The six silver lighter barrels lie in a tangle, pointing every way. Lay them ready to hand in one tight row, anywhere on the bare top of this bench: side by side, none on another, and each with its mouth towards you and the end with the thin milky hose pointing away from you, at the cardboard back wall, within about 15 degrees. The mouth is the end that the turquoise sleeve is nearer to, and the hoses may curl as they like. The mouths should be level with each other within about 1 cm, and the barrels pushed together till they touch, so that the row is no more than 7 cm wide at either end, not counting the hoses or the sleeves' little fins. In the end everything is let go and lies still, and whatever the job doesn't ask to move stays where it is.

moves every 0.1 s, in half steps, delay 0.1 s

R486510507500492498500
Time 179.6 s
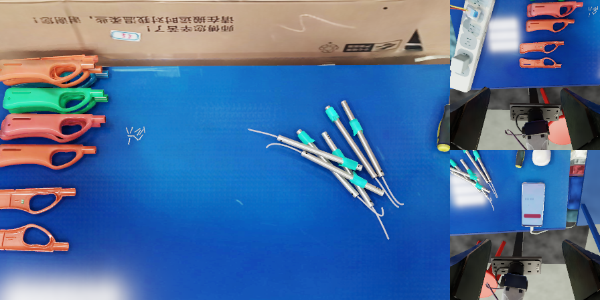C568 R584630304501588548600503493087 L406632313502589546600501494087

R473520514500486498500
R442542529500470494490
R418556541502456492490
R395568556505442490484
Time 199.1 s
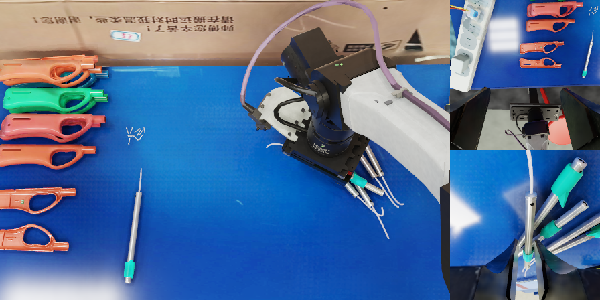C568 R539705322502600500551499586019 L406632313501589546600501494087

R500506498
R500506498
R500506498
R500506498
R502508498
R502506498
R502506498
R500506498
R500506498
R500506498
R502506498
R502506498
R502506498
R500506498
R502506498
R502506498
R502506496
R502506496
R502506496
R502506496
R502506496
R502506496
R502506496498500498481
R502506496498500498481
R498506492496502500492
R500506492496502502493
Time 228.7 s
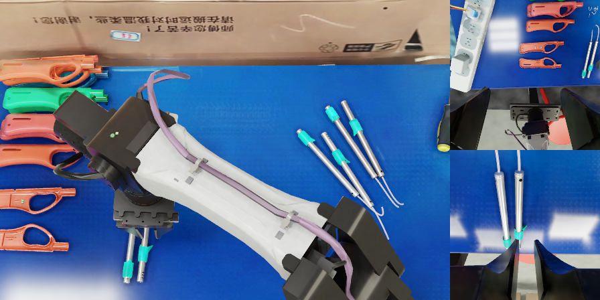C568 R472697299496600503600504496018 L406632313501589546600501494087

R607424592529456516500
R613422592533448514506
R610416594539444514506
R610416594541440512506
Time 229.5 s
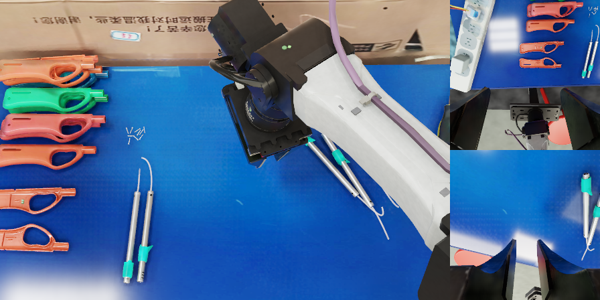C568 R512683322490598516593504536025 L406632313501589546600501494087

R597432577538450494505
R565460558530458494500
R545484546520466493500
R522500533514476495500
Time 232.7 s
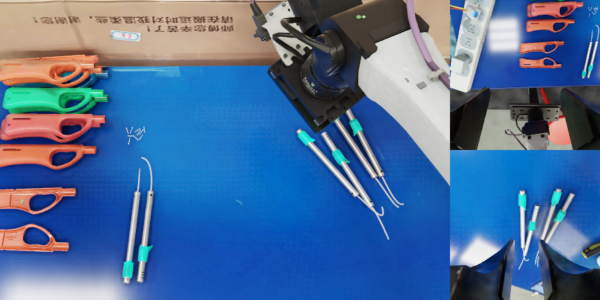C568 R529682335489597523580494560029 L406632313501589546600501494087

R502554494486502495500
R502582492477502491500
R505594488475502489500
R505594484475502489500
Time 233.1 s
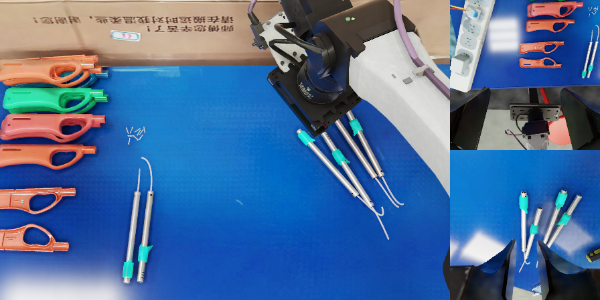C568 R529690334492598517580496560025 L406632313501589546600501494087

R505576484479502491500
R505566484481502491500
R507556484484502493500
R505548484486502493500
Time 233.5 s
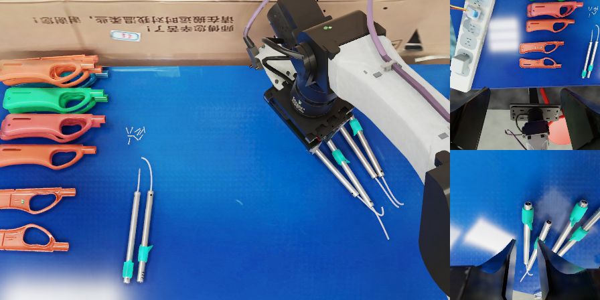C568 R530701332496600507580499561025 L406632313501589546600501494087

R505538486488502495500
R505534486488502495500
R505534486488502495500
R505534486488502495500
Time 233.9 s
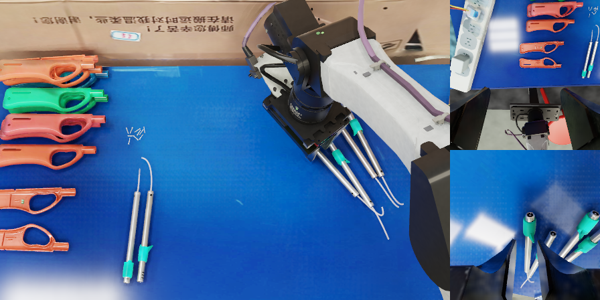C568 R530706331498600504580500561025 L406632313501589546600501494087

R505524488490502497475
R503522488492502496475
R501522488492502496489
R501522486490502497493
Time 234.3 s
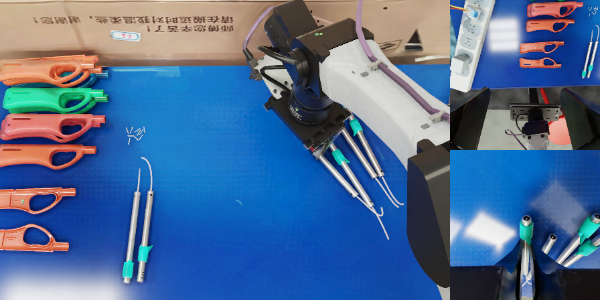C568 R530707331499600503580499561007 L406632313501589546600501494087

R501522486490502497493
R501522488492502496493
R498494494498502500493
R494466502506502504493
R492436508514502507493
R489408515521502511493
R476396507525486511493
R464400498523472509493
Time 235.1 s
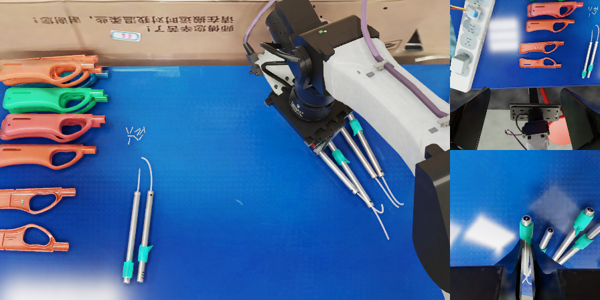C568 R530702333497600508579498561007 L406632313501589546600501494087

R440434469516440501493
R417464443510412493493
R395484420507380488493
R387482414509362487493
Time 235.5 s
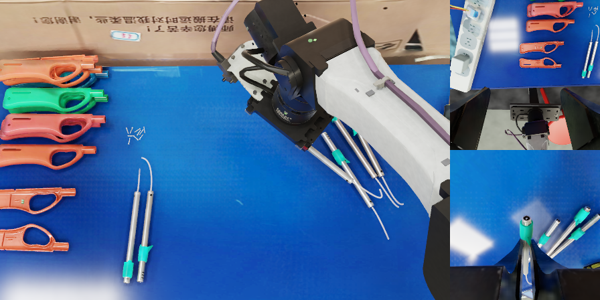C568 R521694328493599513559494581007 L406632313501589546600501494087

R385476420513352489493
R384468426516348491493
R382468429518346493493
R382472425516346491493
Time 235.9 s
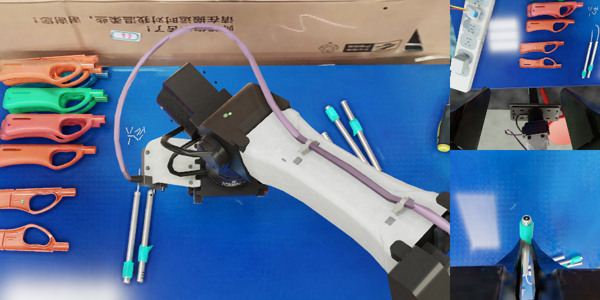C568 R500695314491599509488490599008 L406632313501589546600501494087

R385474422516346491493
R383474423516344491493
R396488432514358491493
R406502439509372489493
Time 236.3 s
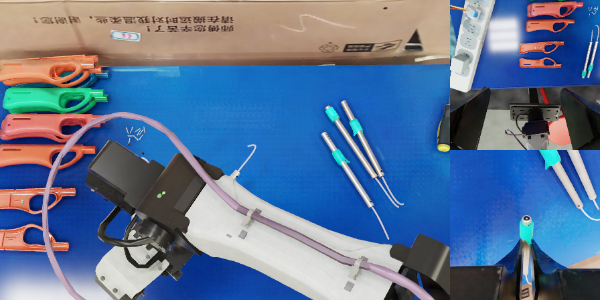C568 R480694300489599507422487561008 L406632313501589546600501494087

R435526456503404486493
R460550466497428482493
R489560477495456478493
R501552484493474480493
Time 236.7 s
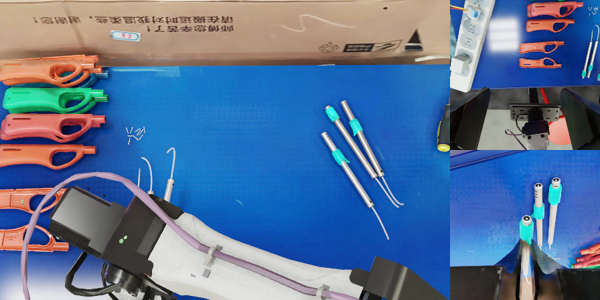C568 R469698293491600504402491518008 L406632313501589546600501494087

R503532490495488486493
R504516494495494490493
R504506494498496492493
R504502494498498494493
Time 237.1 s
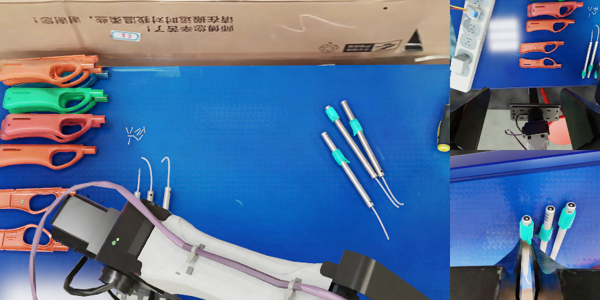C568 R469704292496600502401496512008 L406632313501589546600501494087

R504502494498498494493
R504502494498498494493
R504502494498498494493
R504502494498498494493
R504502494498498494493
R504502494498500494493
R506502494498500494493
R508504492498500494493
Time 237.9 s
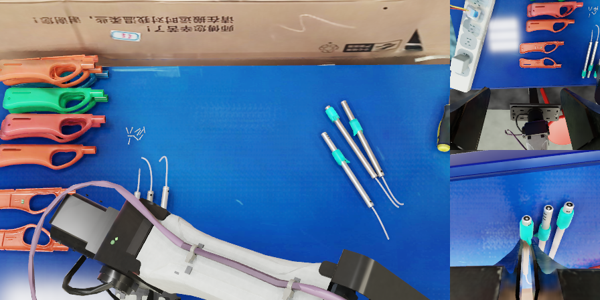C568 R469704292496600502401496511008 L406632313501589546600501494087

R508502492498500494493
R510502491498500494493
R510502491498500494493
R508502492498500494493
R508502492498500494493
R510502491498500494493
R508502492498500494493
R508502492498500494493
R508502492498500494493
R508502492498500494493
R508502492498500494493
R508502492498500494493
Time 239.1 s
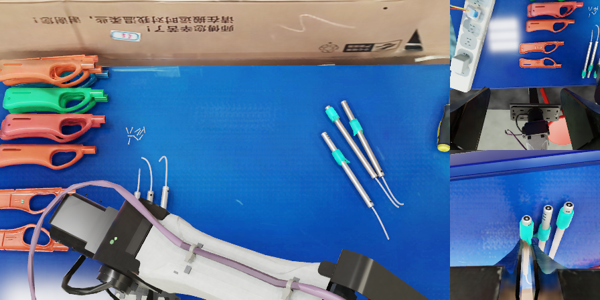C568 R469704292496600502401496511008 L406632313501589546600501494087

R506502494
R504502496
hold
hold
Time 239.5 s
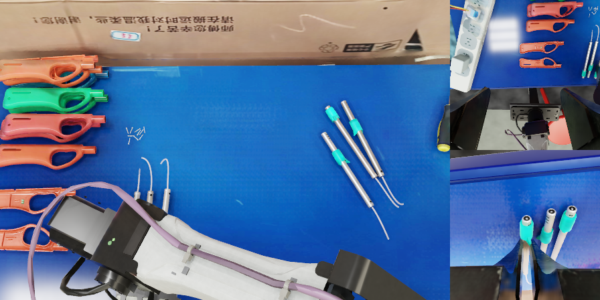C568 R469704292498600501401498511008 L406632313501589546600501494087

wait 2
R502504498
R504510498498500496493
R506518498
R508524498498500494493
R508520498
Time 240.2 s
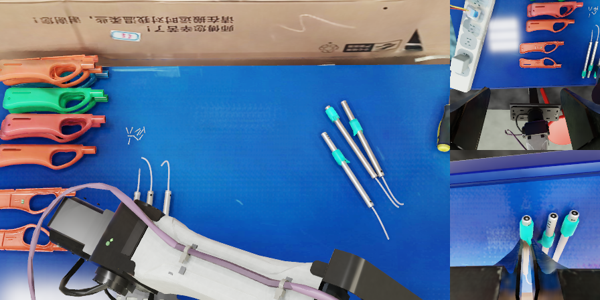C568 R470706291500600500401500510008 L406632313501589546600501494087

R506518498498500496493
R506516498498500496514
R506516498498500496510
R506514498498500496508
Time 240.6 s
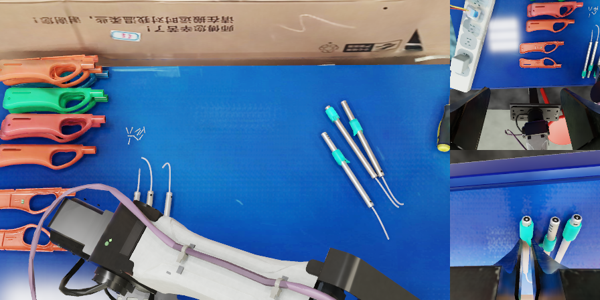C568 R470707291501600500401501510013 L406632313501589546600501494087

R502514498
R504514498
R502514498
R498492502500500504500
R492470504505500510500
R486444507507500516500
R482422509509500522500
R493408516511514525500
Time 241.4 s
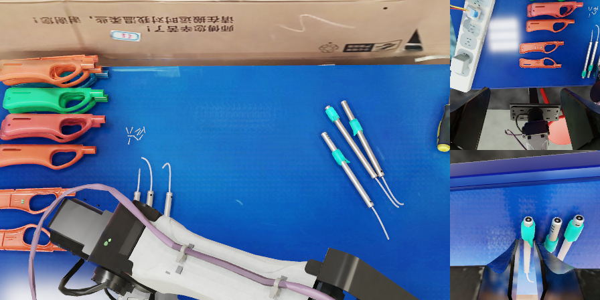C568 R470706291501600500401501510017 L406632313501589546600501494087

R505400522512526527500
R540416536507558526500
R571440544503584522500
R600454562501612522500
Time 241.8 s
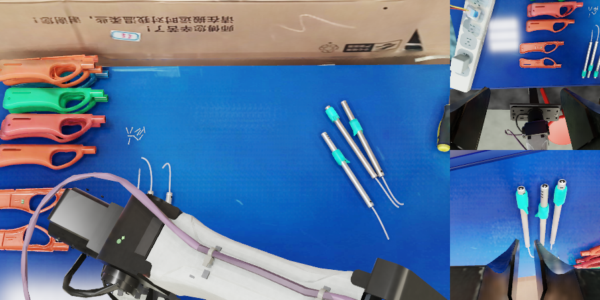C568 R472695293493600504403492523017 L406632313501589546600501494087

R610454570501630526500
R612446572504640532505
R610442572506646534505
R608442572508646536506
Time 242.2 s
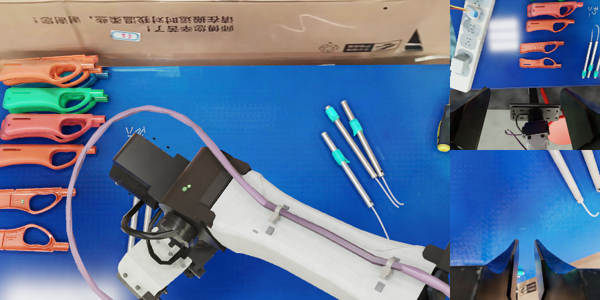C568 R492691303491599507435489575020 L406632313501589546600501494087

R608448570508646536500
R612452566508646536500
R610452568508646538500
R610452568510644537500
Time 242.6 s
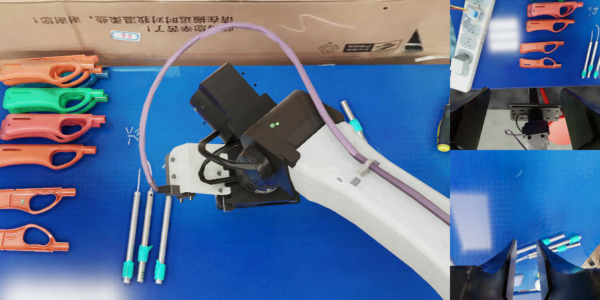C568 R514686314489598514503486599024 L406632313501589546600501494087

R610452570512644539500
R596454563512630537505
R581456557514616535505
R551476545511586525500
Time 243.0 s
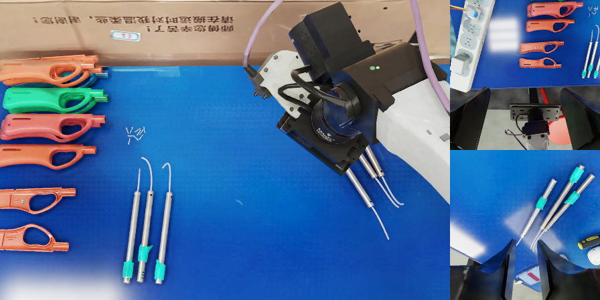C568 R535682322491597521568490573027 L406632313501589546600501494087

R530494538509562520500
R506504532507536514500
R498514528506522508500
R496512528506512506500
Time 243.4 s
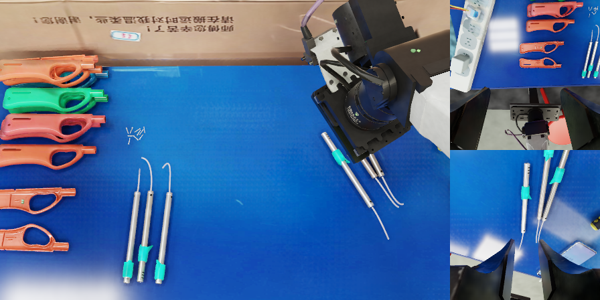C568 R541683323493597522587495550028 L406632313501589546600501494087

R496504528510508505500
R496494530512506507500
R496490530514506507500
R496490530514506507500
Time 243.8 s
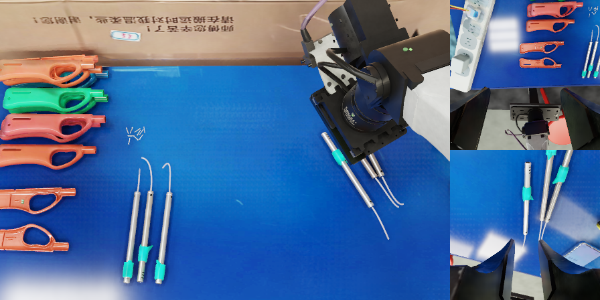C568 R541685323494598519588496548028 L406632313501589546600501494087

R496490530514506507500
R496490530514506507500
R496490530514504507500
R497490526512504505500
R497492524512504505500
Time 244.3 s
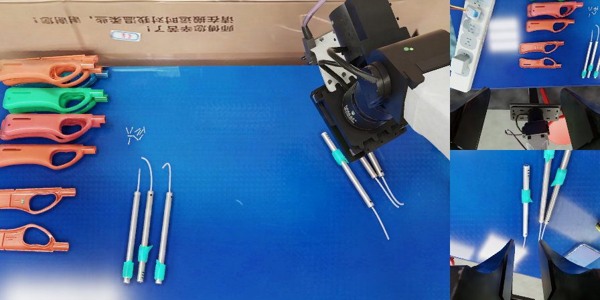C568 R541685324493598520588496547028 L406632313501589546600501494087

R497492522510504505500
R497492522510502505500
R499492520510502505500
R497492520510502505500
R497492520510502505500
R497492520510502505500
R497492520510502505500
R497492520510502505500
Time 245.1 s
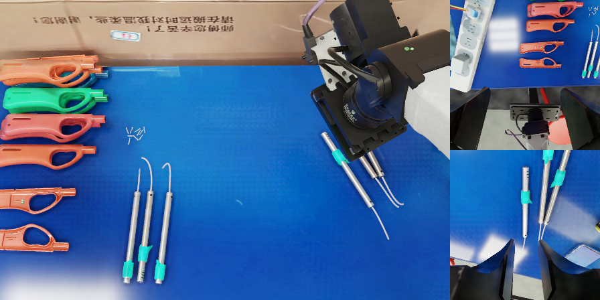C568 R541685324493597521588496547028 L406632313501589546600501494087

R499492516508502504500
R499492510506502504500
R498494504
R498494502
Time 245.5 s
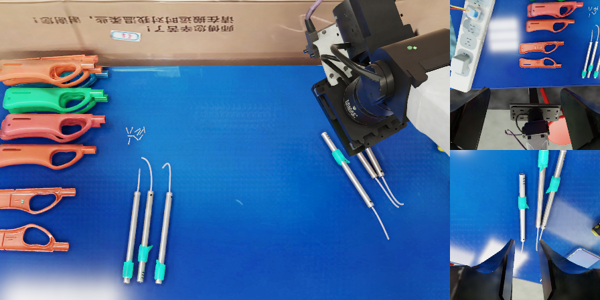C568 R541685326492597524589496546028 L406632313501589546600501494087

R498494500
R498494500
R498494500
R500508498496500500500
R500522498492500496500
R502548494484500495500
R503572488478500493500
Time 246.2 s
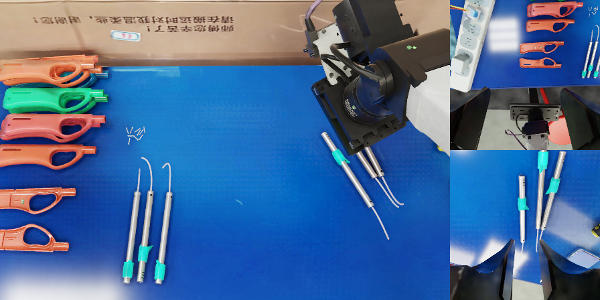C568 R541686327493597524589496546028 L406632313501589546600501494087

R505582482473500491500
R507580480475500491500
R507568480478500493500
R507562480480500493500
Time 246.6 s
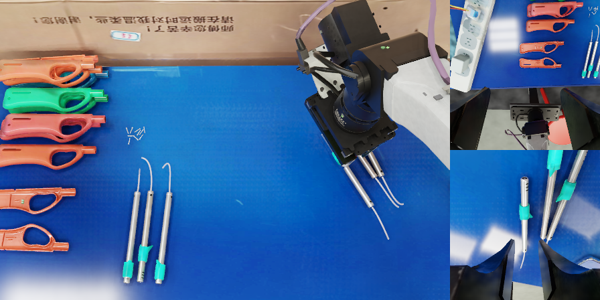C568 R541697325497599512589498546028 L406632313501589546600501494087

R507550480482500493500
R507542482484500495500
R505534484488500495500
R505528486490500497500
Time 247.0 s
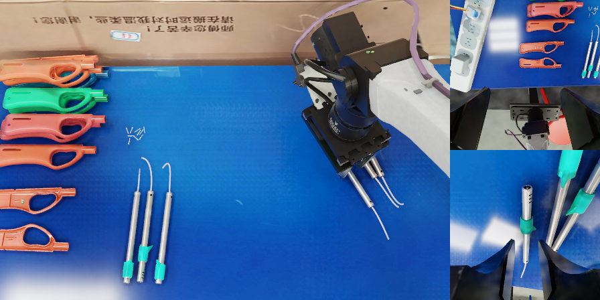C568 R542705324499600505589499546028 L406632313501589546600501494087

R505526486490500497500
R505528482488500497500
R505524482490500497471
R505518484490500497471
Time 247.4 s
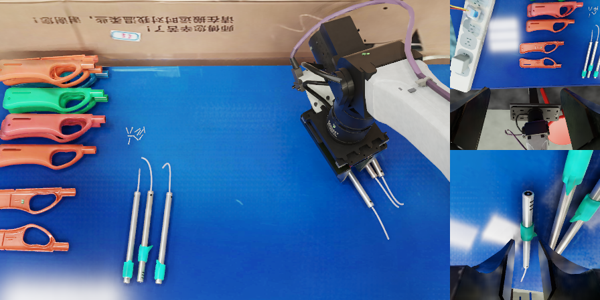C568 R542707323499600503589499546021 L406632313501589546600501494087

R505518484490500497486
R505518484490500497493
R505518484490500497493
R505518484490500497493
R504494492498500498493
R500470500506500502493
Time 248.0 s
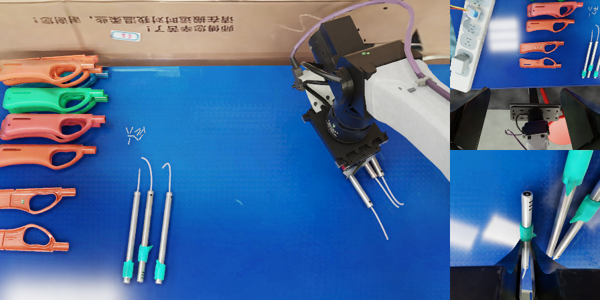C568 R542707323499600503589499546008 L406632313501589546600501494087

R498442508514500503493
R495416514522500507493
R483406511526486507493
R472408504526474507493
R449436485518444499493
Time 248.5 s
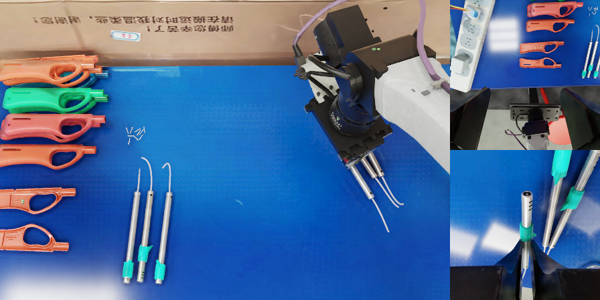C568 R541699326497599511588498547008 L406632313501589546600501494087

R428464468510416493493
R405480453507386486493
R399482448507370484493
R399482446509362483493
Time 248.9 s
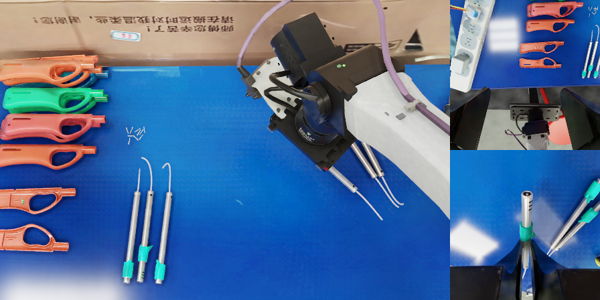C568 R527694323492599515563493577007 L406632313501589546600501494087

R403482447509358481493
R405482449511356481493
R405482451511354481493
R403482453513354481493
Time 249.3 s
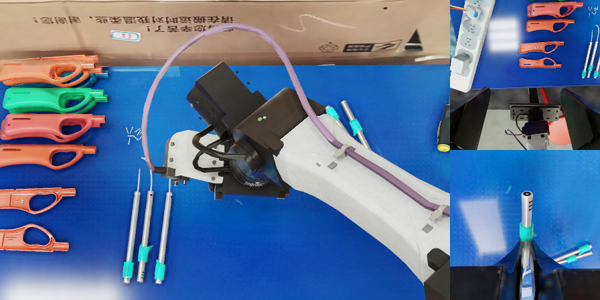C568 R507694315489599512498487599008 L406632313501589546600501494087

R401482456513352483493
R397482456513352481493
R397490454513352479493
R411510455509364477493
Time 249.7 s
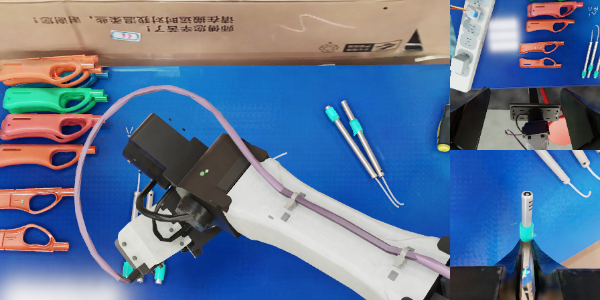C568 R488691307485598512433481572008 L406632313501589546600501494087

R429526454505376476493
R460544464499406474493
R480556469496428472493
R501554476493454474493
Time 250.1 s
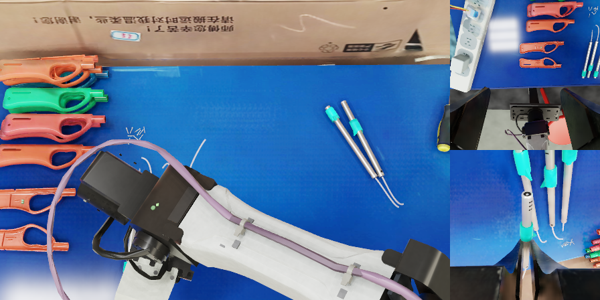C568 R474696302488599508404486526008 L406632313501589546600501494087

R511548477493472478493
R517530483493484482493
R517518489495490486493
R517510489497492488493
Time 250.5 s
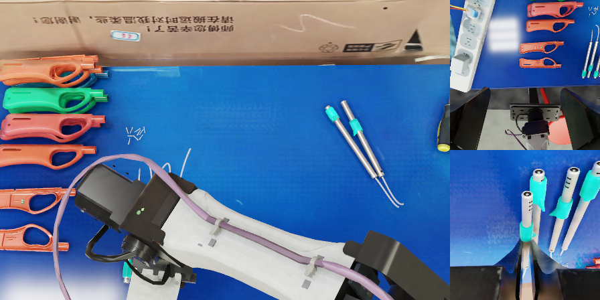C568 R474703300494600504401493514008 L406632313501589546600501494087

R515506489497492488493
R515504489497494490493
R515504489497494490493
R515504489497494490493
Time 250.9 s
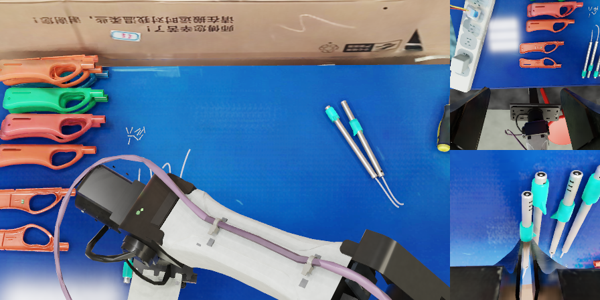C568 R474704300494600504401494513008 L406632313501589546600501494087

R515504489497494490493
R515504489497494490493
R515504489497494490493
R515504489497494490493
R512504491498496492493
R508502494498498494493
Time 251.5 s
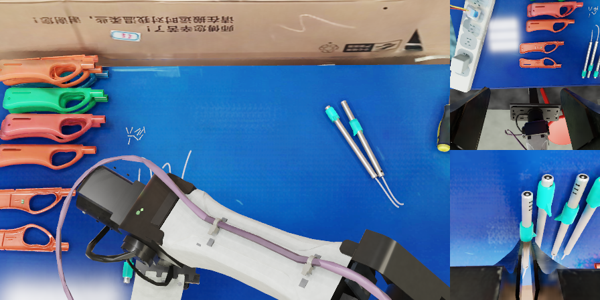C568 R475704299497600503401496512008 L406632313501589546600501494087

R504502494
R502500496
hold
hold
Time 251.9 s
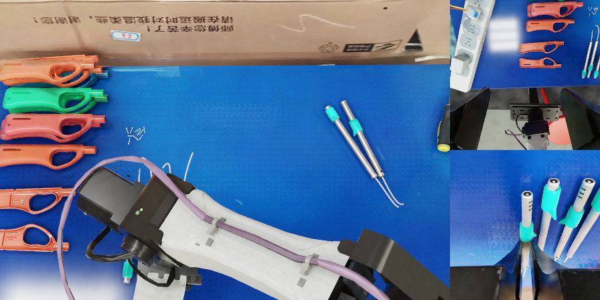C568 R476705299498600502401498511008 L406632313501589546600501494087

hold
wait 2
R497504490500498498493
R495510484500496496493
R497516484498496496493
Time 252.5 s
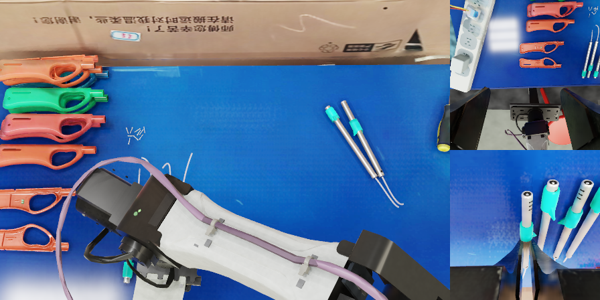C568 R475705298499600502401498510008 L406632313501589546600501494087

R501520490
R506518496498500496493
R506516500
R506514500498500496514
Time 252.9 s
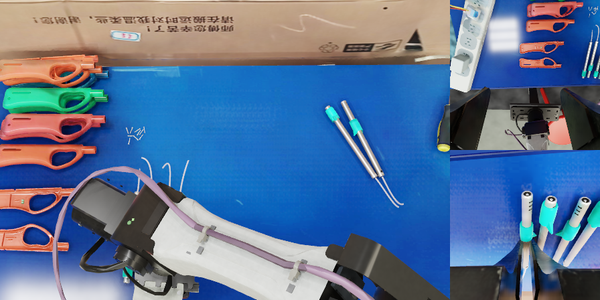C568 R475706296500600501400500509008 L406632313501589546600501494087

R506514500498500496510
R506514500498500496508
R504512500
R504512500
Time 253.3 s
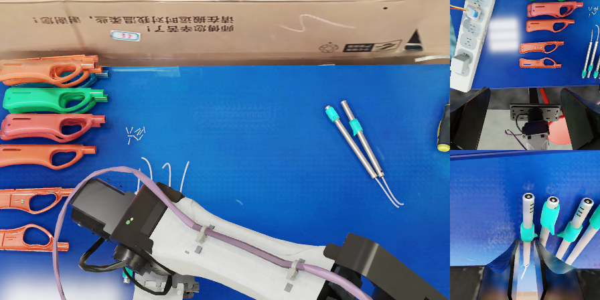C568 R475707297501600501400501509017 L406632313501589546600501494087

R504512498
R498490502500500504500
R492468504505500510500
R488444507507500516500
R484420509509500522500
R493408518511514525500
R505404526512528529500
R540424540510560529500
R569448552506586532500
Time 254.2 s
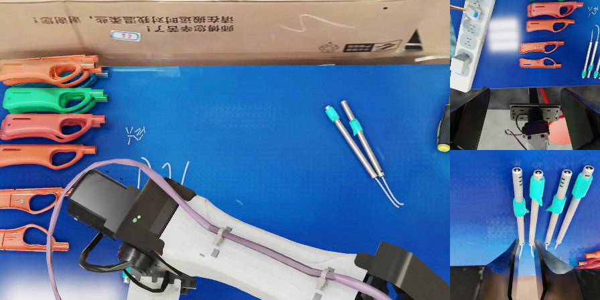C568 R474697298494600505401493513017 L406632313501589546600501494087

R594460573502614536500
R599460585504632544500
R597454587505642550505
R593452583505644554505
